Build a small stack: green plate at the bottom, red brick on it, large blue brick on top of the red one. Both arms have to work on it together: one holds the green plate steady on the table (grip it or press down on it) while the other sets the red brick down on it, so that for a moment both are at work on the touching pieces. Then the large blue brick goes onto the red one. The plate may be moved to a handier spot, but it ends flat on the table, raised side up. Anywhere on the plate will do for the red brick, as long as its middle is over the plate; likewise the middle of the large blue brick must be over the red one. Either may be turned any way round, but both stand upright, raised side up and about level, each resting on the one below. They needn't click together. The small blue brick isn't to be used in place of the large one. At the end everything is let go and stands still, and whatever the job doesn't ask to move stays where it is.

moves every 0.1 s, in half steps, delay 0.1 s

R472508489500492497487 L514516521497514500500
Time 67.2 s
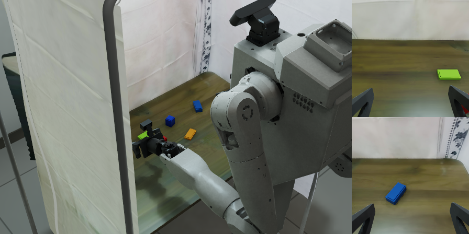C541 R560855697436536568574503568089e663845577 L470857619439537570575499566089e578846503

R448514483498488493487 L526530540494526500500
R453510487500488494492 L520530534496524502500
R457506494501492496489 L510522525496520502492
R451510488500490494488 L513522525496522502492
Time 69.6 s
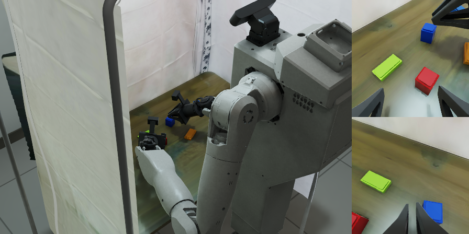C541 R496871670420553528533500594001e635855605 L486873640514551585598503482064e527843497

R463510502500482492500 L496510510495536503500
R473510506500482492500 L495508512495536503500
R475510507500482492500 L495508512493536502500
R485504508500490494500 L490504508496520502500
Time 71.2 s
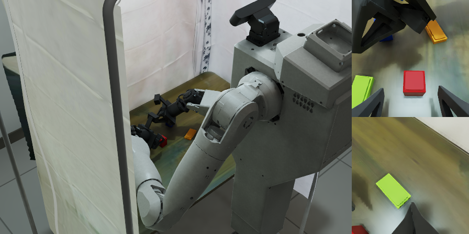C541 R483877668423563504505500600000e626853628 L488878645554559560574501433064e499837511

R502500504 L500502497
R502500504 L500502497
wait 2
L513516509
L525530520
L532540524
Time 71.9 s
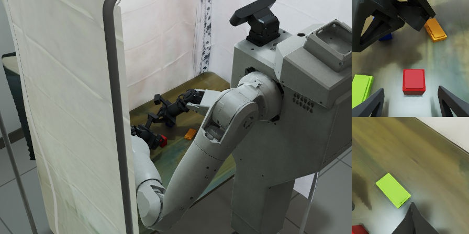C541 R483877668423564504505500600000e626853628 L489881645553560559574501433064e500838512

L533534527
L518518519
L505510512
L498508509
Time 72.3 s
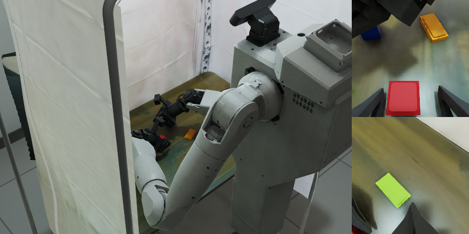C541 R483877668423564504505500600000e626853628 L495886648555559559573500432064e503840515

L497506506500500500460
L499502504500500500460
L500498506501500499469
L500498506501500499489
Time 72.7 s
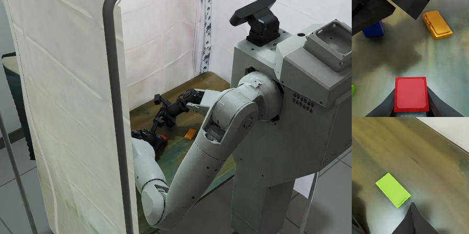C541 R483877668423564504505500600000e626853628 L494887648554560559574500432031e503840515

L502496504501500499490
L502496504500500500490
L502490504
L500484503
L501468501
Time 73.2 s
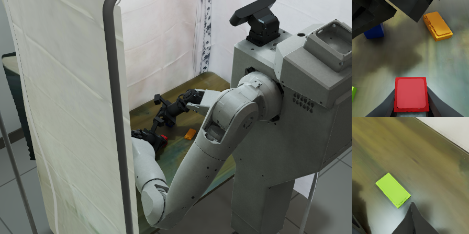C541 R483877668423564504505500600000e626853628 L494886648554559559573500432031e503840515

L500458500
L497468500
L494488497
L496502496
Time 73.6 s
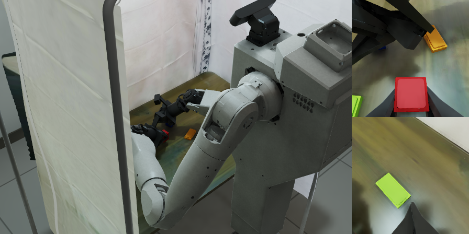C541 R483877668423564504505500600000e626853628 L495880649555559560573501432031e502839515

L498502496
L498502496
L498502496
hold
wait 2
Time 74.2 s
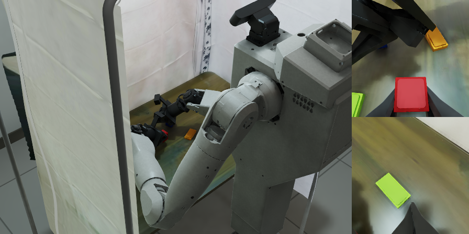C541 R483877668423564504505500600000e626853628 L494880649554559559573501432031e501839516

hold
L475500510
L452500521
R487518491 L431498532
R475536483 L424490539
R475536483 L448490531
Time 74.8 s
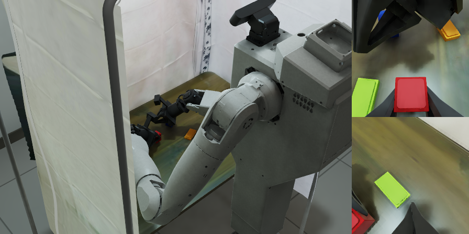C541 R482881668424564504506500600000e625853627 L483882652555560558573499432031e498838520

R473524479 L458496526
R475516489 L463500520
R474510493 L464504519
R483504495 L477498517
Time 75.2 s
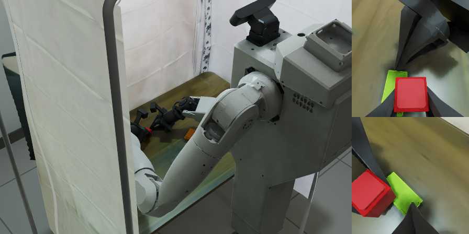C541 R478885664424564503505501600000e622853625 L475882655554560559574499433031e495837527

R497512497 L484500515
R504516498 L489506512
R508520500 L491512510
R508518500 L492510509
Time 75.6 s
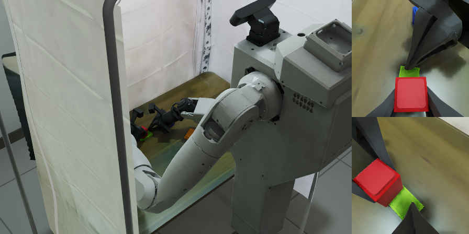C541 R477887664423564503505501600000e621853625 L471883657554560559574500433031e493837530

R508516500 L496504507
R506514500 L499506507
R506512500 L503512505
R507512501 L504516504
